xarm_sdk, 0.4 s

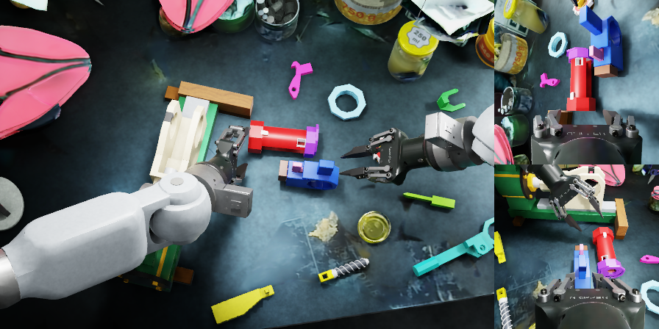R 417 -220 112, 25 67 -70, 93 -36 -1, 27. L 502 -65 72, 49 -47 -73, -72 25 -64, 70. Camera 91 33 1278, 30 -7 -95, -23 -97 0
right.set_servo_cartesian([416.8, -219.7, 111.8, -179.2, -45.6, 68.6])
right.set_gripper_position(228)
left.set_servo_cartesian([501.7, -64.9, 71.6, -138.8, -12.8, -120.0])
left.set_gripper_position(582)

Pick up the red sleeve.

right.set_servo_cartesian([416.7, -219.6, 112.1, -179.2, -45.6, 68.6])
right.set_gripper_position(230)
left.set_servo_cartesian([500.2, -62.7, 67.2, -133.3, -10.1, -120.6])
left.set_gripper_position(583)
